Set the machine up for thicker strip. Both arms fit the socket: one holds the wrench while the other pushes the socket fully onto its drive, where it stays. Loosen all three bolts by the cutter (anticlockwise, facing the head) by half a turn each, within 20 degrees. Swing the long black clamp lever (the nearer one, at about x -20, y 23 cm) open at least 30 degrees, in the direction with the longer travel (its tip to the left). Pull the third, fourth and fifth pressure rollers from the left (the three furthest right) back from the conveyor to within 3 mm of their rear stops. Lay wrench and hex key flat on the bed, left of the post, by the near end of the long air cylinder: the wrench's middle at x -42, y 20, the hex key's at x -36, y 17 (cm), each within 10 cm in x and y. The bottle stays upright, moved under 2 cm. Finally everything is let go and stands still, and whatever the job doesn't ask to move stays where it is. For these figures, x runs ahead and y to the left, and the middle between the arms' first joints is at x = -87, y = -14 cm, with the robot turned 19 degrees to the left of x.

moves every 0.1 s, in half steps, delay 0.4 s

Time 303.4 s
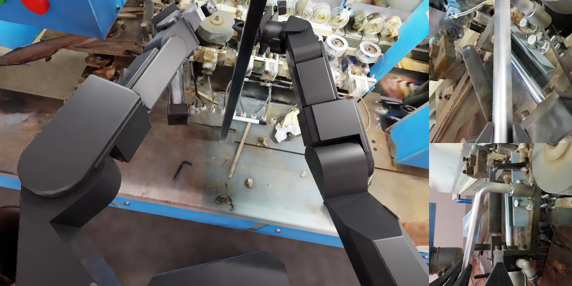C563 R524603392419528551534594502000e585604295 L483603385483551584556575465013e461570273

L469502511499506510490
L475506510499506508490
L477504508499502508490
L483504507499502506490
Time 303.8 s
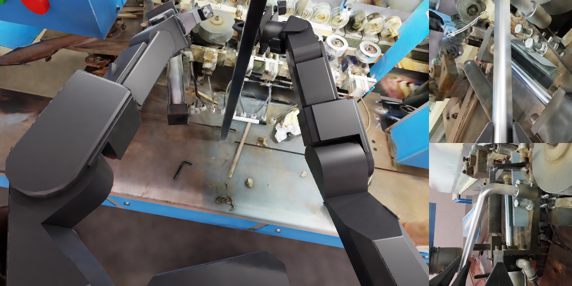C563 R524603392419528551534594502000e585604295 L481603386492551586545579458013e459568272

L487502507
L488502505
L492502503
L494504503
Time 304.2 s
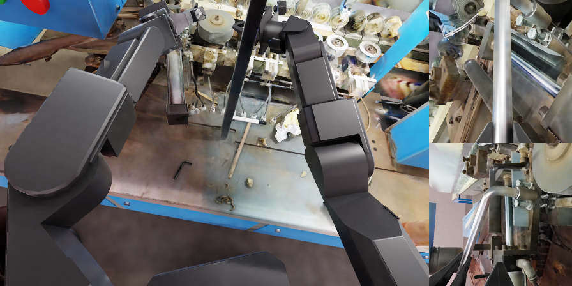C563 R524603392419528551534594502000e585604295 L477604387495551586540580455013e460567272

L492504503
L488504503
L490504503
L490506503
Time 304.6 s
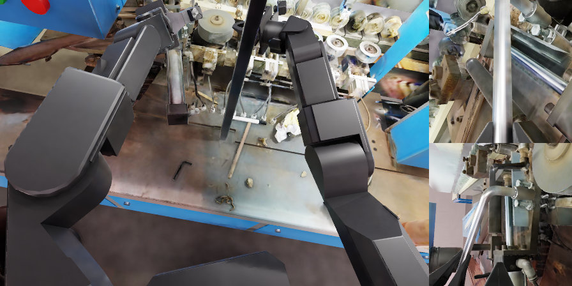C563 R524603392419528551534594502000e585604295 L476604388495551586540580455013e460567272

L490506503
L494506503
L496506502
L496506502
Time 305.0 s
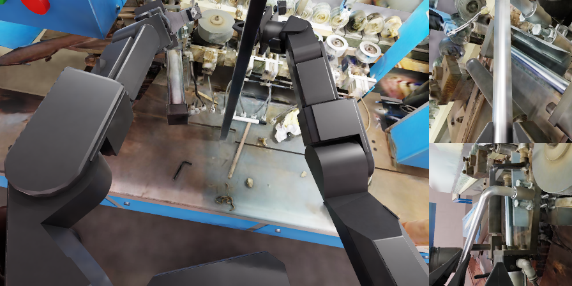C563 R524603392419528551534594502000e585604295 L475604388496551586540580455013e460567272

L500504502
L500504502
hold
hold
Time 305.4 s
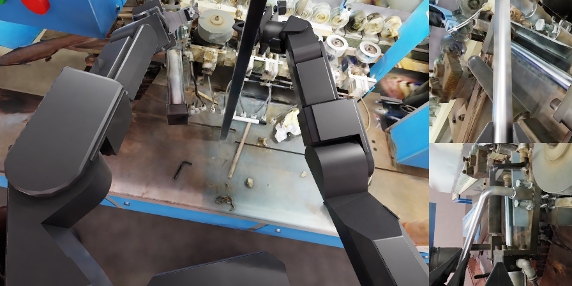C563 R524603392419528551534594502000e585604295 L474604388495551586540580455013e460567272

hold
hold
hold
L502506496
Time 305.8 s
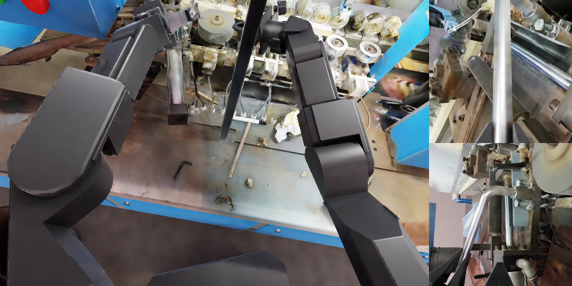C563 R524603392419528551534594502000e585604295 L474604388494551586539580455013e460567273

L505508492500496500490
L513512489502490500490
L515514485502488498490
L513516485501494494490
L513516485501492494490
L515516485501488492490
L519516486501488492490
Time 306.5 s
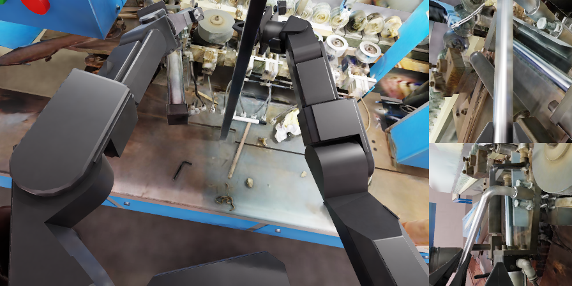C563 R524603392419528551534594502000e585604295 L476604388487549586540582459013e460568273

L521514486499486492490
L523514486499486494490
L523512488501488494490
L519510492501496494490
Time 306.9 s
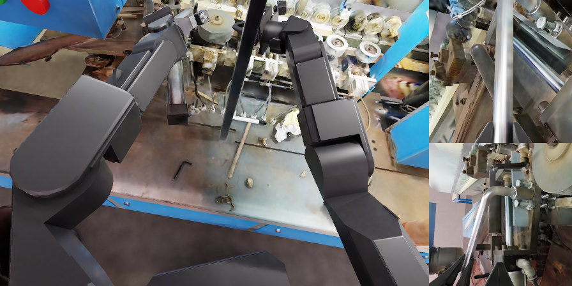C563 R524603392419528551534594502000e585604295 L477605386480547586544583465013e459570273

L519510492499496494490
L521510490499492494490
L521508492499490494490
L519508492499494494490
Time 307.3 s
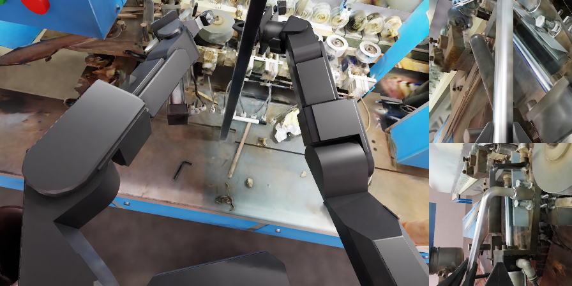C563 R524603392419528551534594502000e585604295 L480606384472546584550582471013e461572274

L515508493499496494490
L512508495
L510506495
L510506497
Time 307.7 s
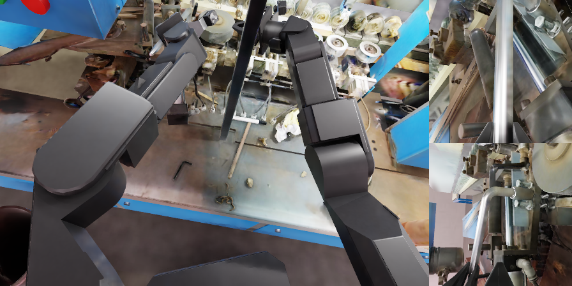C563 R524603392419528551534594502000e585604295 L481607383467546583553581476013e463573274

L510506497
L510506497
L508506497
L508504497
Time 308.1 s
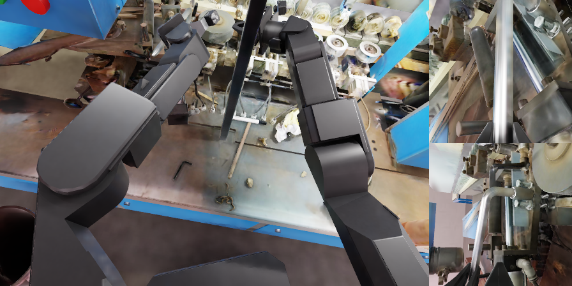C563 R524603392419528551534594502000e585604295 L482607383466546582554581477013e464573274

L506504499
L506504499
L504504498
L504504498
L504504498
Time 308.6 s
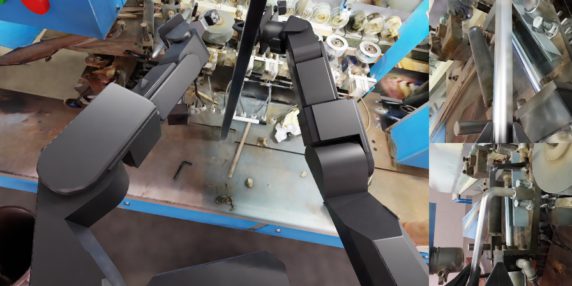C563 R524603392419528551534594502000e585604295 L482607383466547582555580477013e464573274

L504502498
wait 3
L506502499500498500490
L508504499500494500490
L512504499500486496490
L518502498499480494490
L514502499499486494490
L510502501499486492490
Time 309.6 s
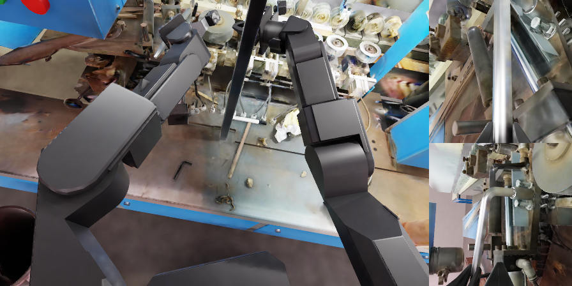C563 R524603392419528551534594502000e585604295 L483607382466547582556580477013e464573275

L510500501497482488490
L514498501497482490490
L510498503495482488490
L510498503493478483490
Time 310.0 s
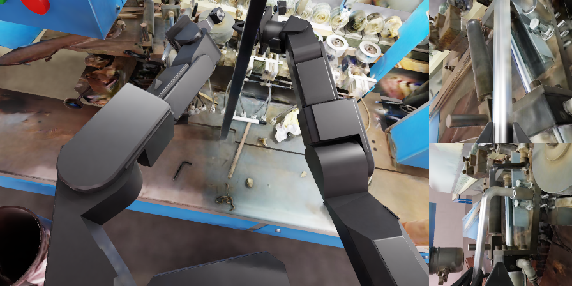C563 R524603392419528551534594502000e585604295 L485607382461548578561578483013e469574276

L510498503495482486490
L506498505497486490490
L496498504499492494490
L500500500500500500490
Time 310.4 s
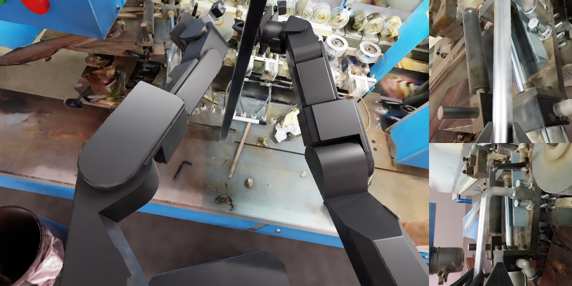C563 R524603392419528551534594502000e585604295 L487607382456554572569571488013e476574276

L500500500500500500490
hold
hold
hold
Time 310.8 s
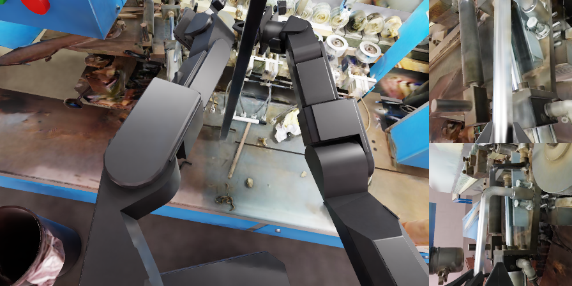C563 R524603392419528551534594502000e585604295 L489607382454558567574567492013e483573277

L500498500
L498496502500502500490
L498496502
L492494503500504500490
L490492503
L492490503500506500490
L492486503500508500490
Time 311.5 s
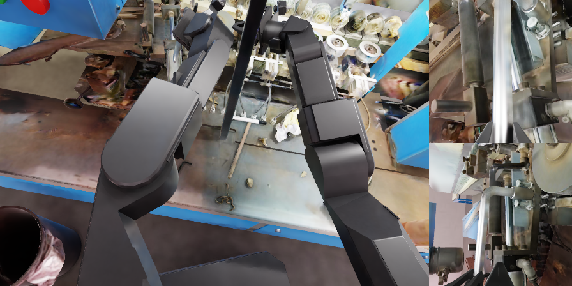C563 R524603392419528551534594502000e585604295 L489607382455558568574567491013e482573277

L490482501502508502490
L492478501504508502490
L492474501504508504490
L500500500500500500490
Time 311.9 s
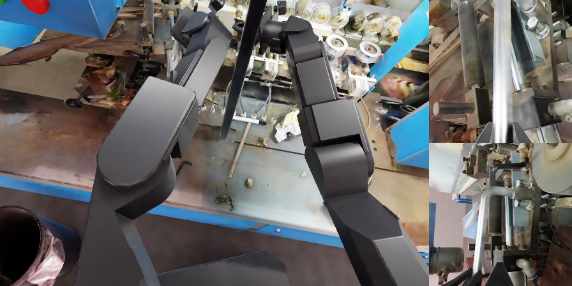C563 R524603392419528551534594502000e585604295 L488607382456559568573567488013e480572277

L500500500500500500490
hold
hold
hold
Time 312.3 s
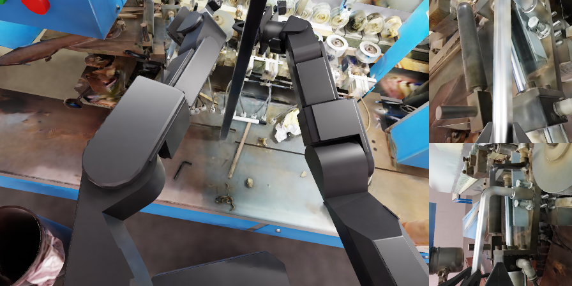C563 R524603392419528551534594502000e585604295 L486606382459559570572568485013e476572276

L496498502504502504490
L494496503505506507490
L494494501505508509490
L496490502505506507490
L498486500504504504490
L498480500504502504490
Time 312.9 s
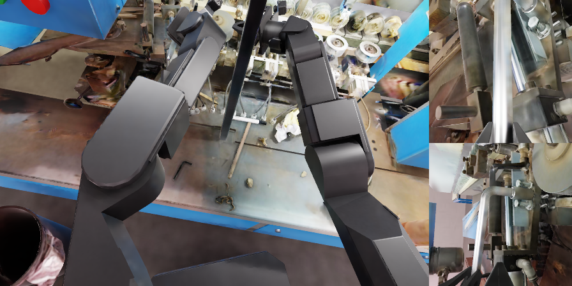C563 R524603392419528551534594502000e585604295 L486607382459559570572568485013e476572276

L500476500504502504490
L500470500504502504490
L500470500504502504490
L500470502504502504490
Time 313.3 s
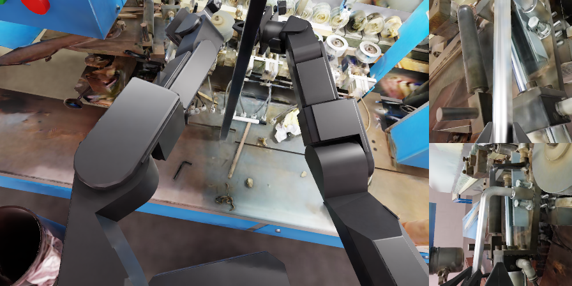C563 R524603392419528551534594502000e585604295 L486607382460557572571569484013e474573276

L498472502504502504490
L496472502504502504490
L496472502504500504490
L496474500504500504490
L494474501504500504490
L496474500
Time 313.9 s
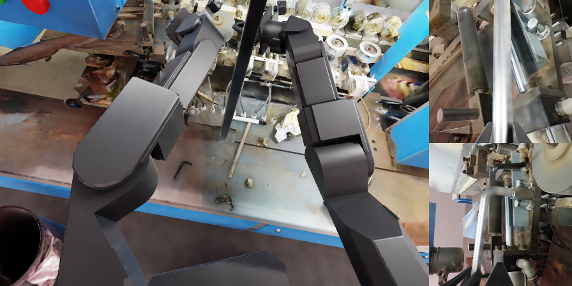C563 R524603392419528551534594502000e585604295 L486606382461557572571569484013e474573276

L494478501505506509490
L492484503505512512490
L492488503503516514490
L492492501503514514490
L496492500503512516490
L500492500503510516490
L502490500503508516490
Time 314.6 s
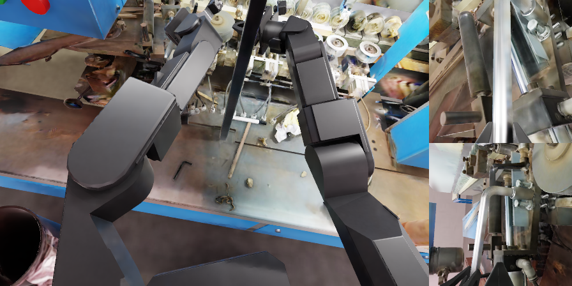C563 R524603392419528551534594502000e585604295 L486606382462556574568571481013e472572276

L504490500503508516490
L506486501503508512490
L508484499501508510490
L510480499502508504490
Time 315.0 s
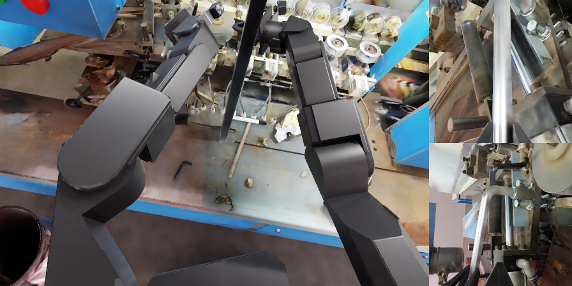C563 R524603392419528551534594502000e585604295 L485606383463552577561576477013e470572275

L512478499502508500490
L510480499502508500490
L510480499502506500490
L508482499
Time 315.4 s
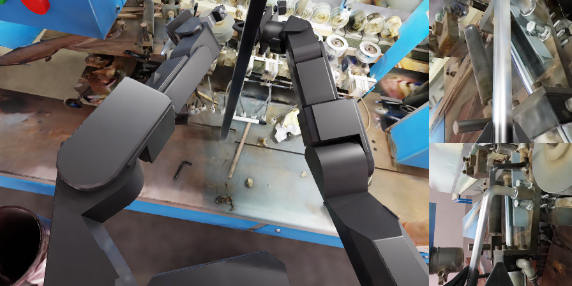C563 R524603392419528551534594502000e585604295 L486605383463550578556579475013e470571275

L508482499
L508482499
L508482499
L508482499
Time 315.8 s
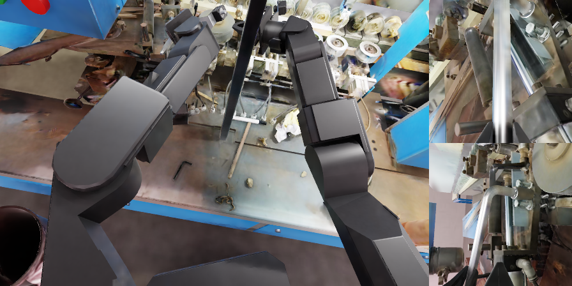C563 R524603392419528551534594502000e585604295 L486605383464550579555579474013e469571275

L508482501
L508482503
L510482505
L508484503
L508484501
L508484501
L510484501
L508484501
L508484501
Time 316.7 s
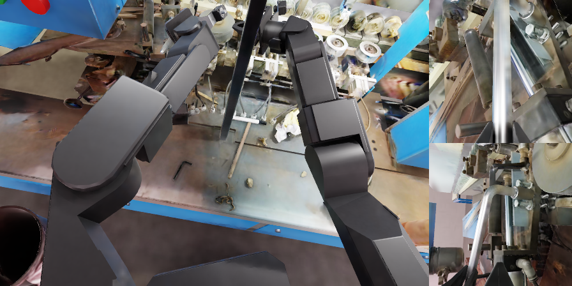C563 R524603392419528551534594502000e585604295 L486605383465551579555579473013e469571275

L506488501
L496496502
L488500503
L486498501
L490500501
L490500501
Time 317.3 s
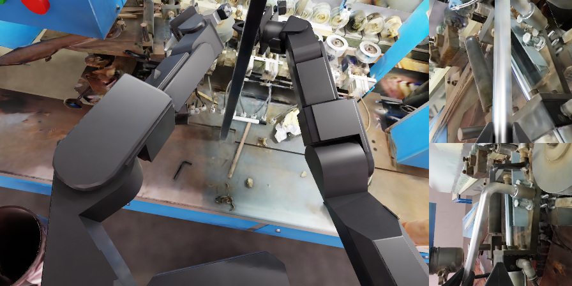C563 R524603392419528551534594502000e585604295 L489603383467550580554579473013e470570275

L488500501
L490500501
L492500501
L492500501
L494500501
L492500499
L492500499
L494500499
L494500499
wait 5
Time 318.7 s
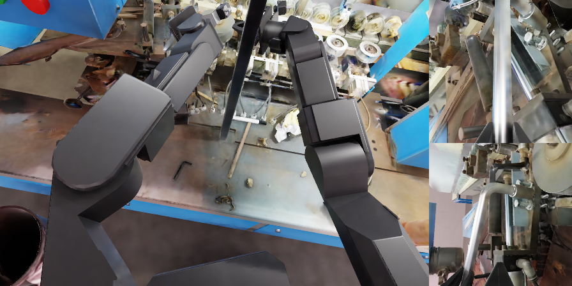C563 R524603392419528551534594502000e585604295 L488603383466550580554579473013e469570275

hold
L494490501500504498490
L486480503501508494490
L478468502501508492490
L476460502501510492490
L484466501501512492490
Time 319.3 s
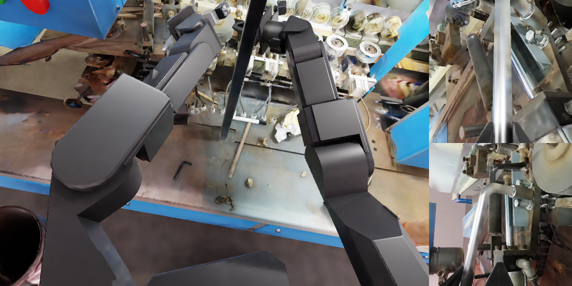C563 R524603392419528551534594502000e585604295 L488603383466550580554579473013e469570275

L488472499501512490490
L486486499501514492490
L480492498501516492490
L476498496499516492490
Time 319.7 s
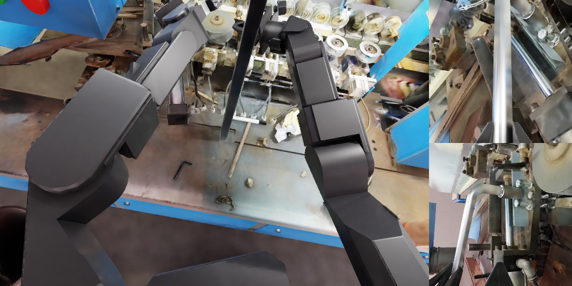C563 R524603392419528551534594502000e585604295 L483598383473552581556577469013e463567273

L476498496499512494490
L488494499500508496490
L498494500500508496490
L500494500501510494490
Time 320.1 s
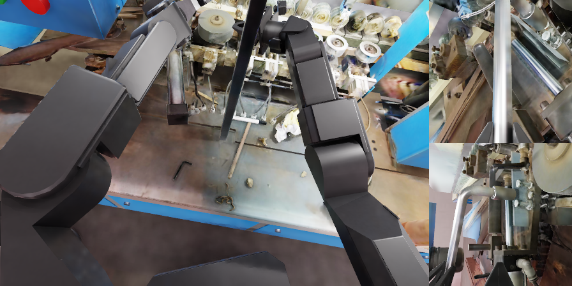C563 R524603392419528551534594502000e585604295 L479597383484553583556574463013e458566271

L490496499501508494490
L482494498500504496490
L484500499
L492502497500502496490
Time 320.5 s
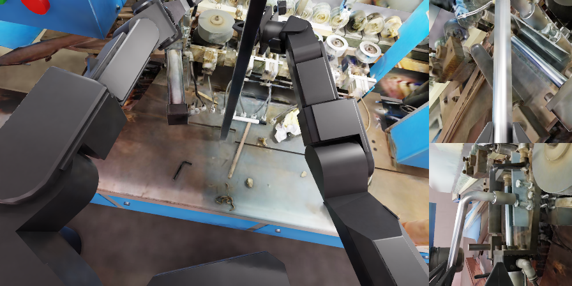C563 R524603392419528551534594502000e585604295 L476597383491554584555573459013e453566270

L498504498
L498504498
L506504499
L510504499
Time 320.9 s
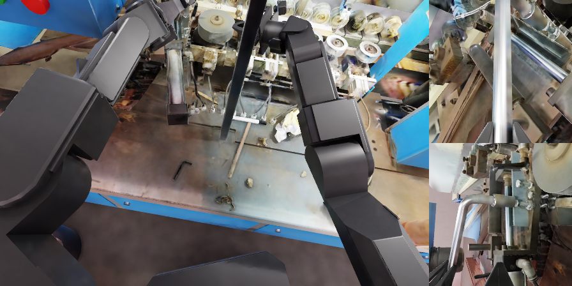C563 R524603392419528551534594502000e585604295 L473598383494554584555572457013e451566269

L510504499
L510506499
L508506499
L506504499
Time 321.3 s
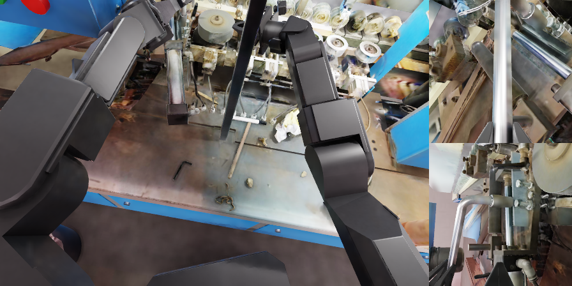C563 R524603392419528551534594502000e585604295 L472597383494554584555572458013e450566269

hold
hold
hold
hold
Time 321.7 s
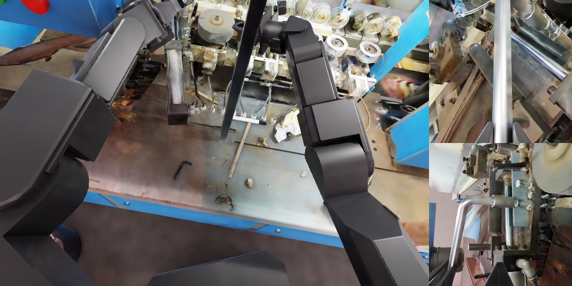C563 R524603392419528551534594502000e585604295 L473598382495554584556571457013e450566269

L504502498
L508504499
L506506499
L500508498
L498506500
L492504499
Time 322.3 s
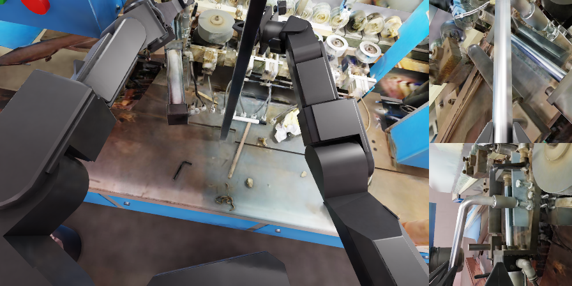C563 R524603392419528551534594502000e585604295 L473598382495554584556571457013e450566269

L488504501
L484504501
L482506500
L482504500
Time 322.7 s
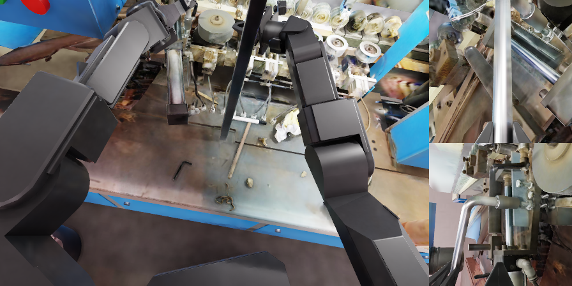C563 R524603392419528551534594502000e585604295 L475599382496554584555571457013e450567269

L484504503
L486506503
L488504501
L488504501
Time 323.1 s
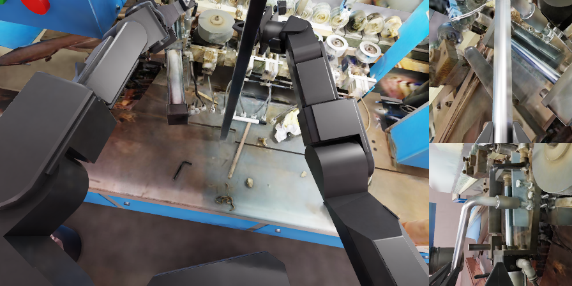C563 R524603392419528551534594502000e585604295 L474599382496554584556571457013e450567269

L488504501
L488504501
L488504501
L488504501
L490504499
L494504499
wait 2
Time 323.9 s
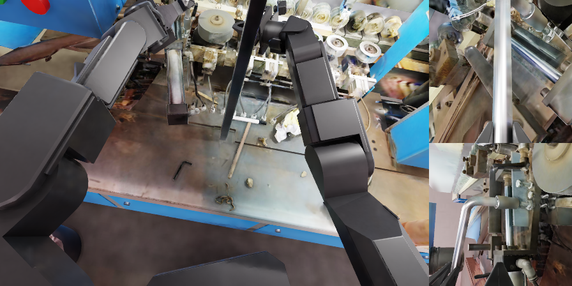C563 R524603392419528551534594502000e585604295 L474599382496554584556571457013e450567269

hold
L502502498498498500490
L504502498500496500490
L510504495500492500490
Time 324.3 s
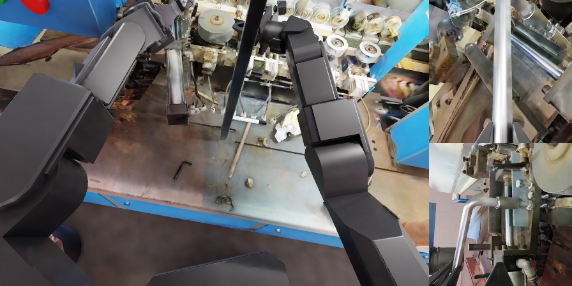C563 R524603392419528551534594502000e585604295 L473600382496554584556571457013e449567269

L517506491500488498490
L523504490500486498490
L527502490502486496490
L529500493502492496490
L529500493501490494490
